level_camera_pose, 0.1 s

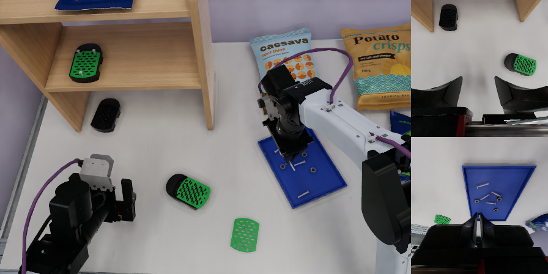R 140 788 348, -4 99 11, 93 0 37, 7. L -272 765 258, 12 58 81, 99 0 -15, 82. Camera 852, -7 88 46, 100 8 0
R535697337496599511593500537007 L432691315512558581599500485082

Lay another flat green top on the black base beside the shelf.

R539703333503600494592500539000 L432691314
